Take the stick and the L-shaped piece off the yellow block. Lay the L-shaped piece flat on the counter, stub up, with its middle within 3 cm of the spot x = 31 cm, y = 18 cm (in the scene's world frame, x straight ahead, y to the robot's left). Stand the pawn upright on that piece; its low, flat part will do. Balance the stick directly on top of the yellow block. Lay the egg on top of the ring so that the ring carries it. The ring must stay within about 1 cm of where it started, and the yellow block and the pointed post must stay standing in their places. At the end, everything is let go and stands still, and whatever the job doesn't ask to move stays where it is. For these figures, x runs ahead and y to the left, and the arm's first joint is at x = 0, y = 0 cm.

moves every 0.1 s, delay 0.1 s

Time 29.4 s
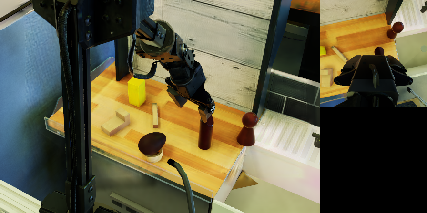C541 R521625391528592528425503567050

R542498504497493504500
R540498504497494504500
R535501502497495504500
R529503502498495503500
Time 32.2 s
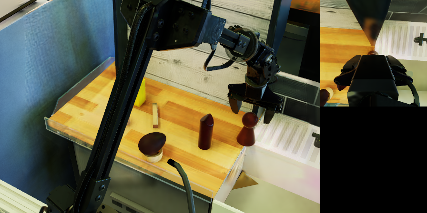C541 R548633396513596525410500544050

R497515499
R498508500
R498504500
R499502500500499500495
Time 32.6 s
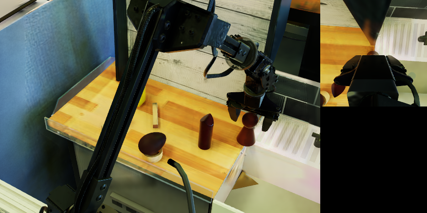C541 R548637396512596525410500545050

R499502500500499500495
R499502500500500500494
R499502501
R499502500500500500495
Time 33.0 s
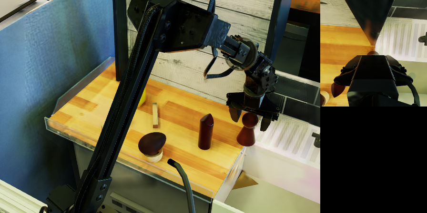C541 R548637396512596525410500544044

hold
R500500500500500500478
R500500500500500500480
R500500500500500500488
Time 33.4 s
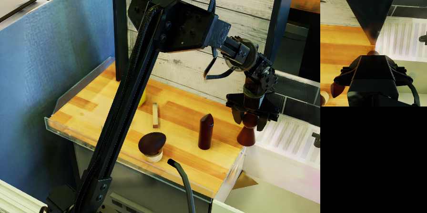C541 R547638395512596525410500544031

R500500500500500500490
R500500500500500500490
R500500500500500500490
R501487500499498499490
R501475500499496498490
R501463493499500499490
R502451488500504499490
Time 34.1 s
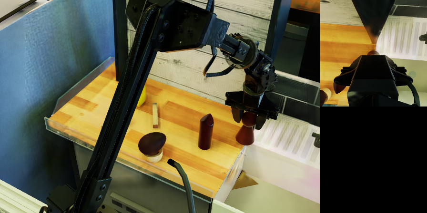C541 R546635395510597524410499543030

R499455481501502498490
R495464475500499497490
R488478469501500499490
R486486468503501499490
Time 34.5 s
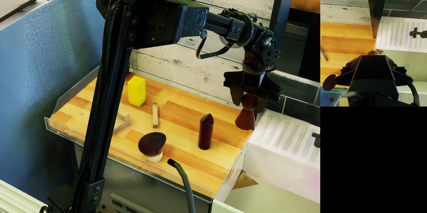C541 R543621389511596524410500543030

R478491474503502499490
R473493483
R474494490
R472495494501499499490
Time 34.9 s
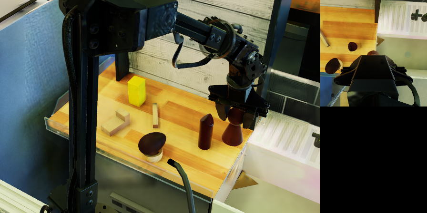C541 R535620378512596524411500545030

R465496498500497498490
R462497499499496498490
R461497503500495498490
R460497506501496498490
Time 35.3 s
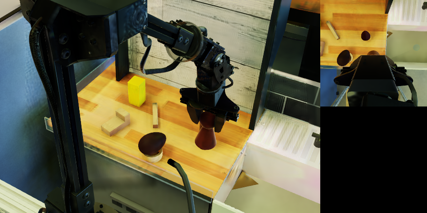C541 R522620376511597524412499547030

R458498507501496498490
R470497507501495498490
R469497507501494499490
R466498506501497499490
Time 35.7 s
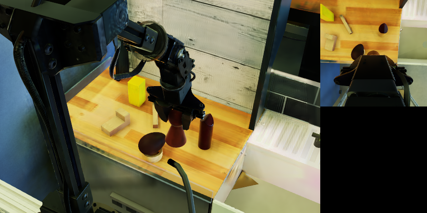C541 R510620378512596524411499546030

R459499506501496499490
R469498506501495499490
R469499509500494499490
R466500511499497499490
